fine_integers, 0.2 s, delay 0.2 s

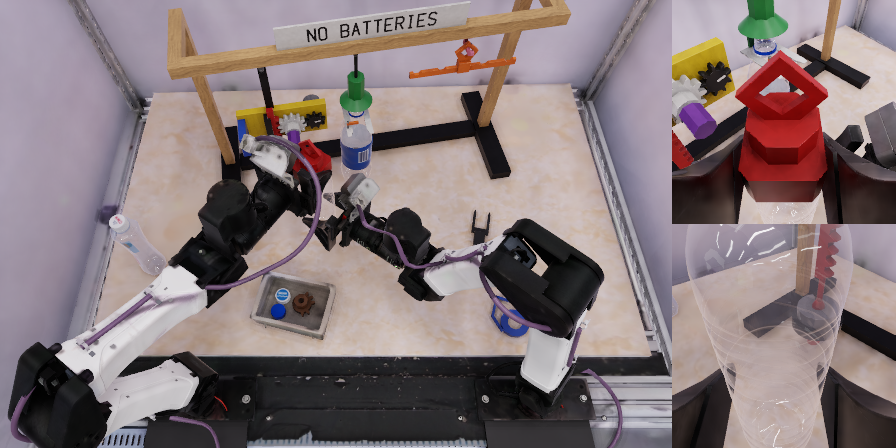R 320 82 168, 58 81 6, 81 -58 0, 59. L 323 82 296, 82 -58 0, -58 -82 0, 48. Camera -157 16 960, 49 4 -87, 1 -100 -4
31975,8184,16767,-15956,-8187,-16905,5890,32349,8202,29630,18701,-5894,18688,4806

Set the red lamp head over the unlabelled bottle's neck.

31924,8219,16759,-15934,-8214,-16878,1816,32337,8217,28489,18646,-5886,18744,344
